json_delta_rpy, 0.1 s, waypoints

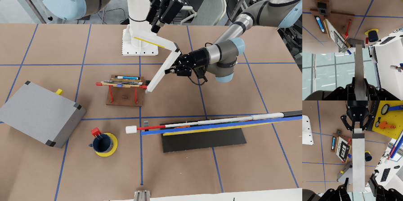R 466 42 515, 22 -45 -86, 97 21 14, 58. L 484 112 316, 22 -96 -19, 97 20 14, 27. Camera 849 3 804, -41 7 -91, 6 100 5

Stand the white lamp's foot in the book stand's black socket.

{"right": {"position": {"x": -3.0, "y": 6.1, "z": 12.4}, "rotation": {"roll": -0.2, "pitch": -0.5, "yaw": -0.2}}, "left": {"position": {"x": -68.6, "y": -7.7, "z": -0.3}, "rotation": {"roll": 9.8, "pitch": 3.8, "yaw": -4.2}, "grip": 0.00}}
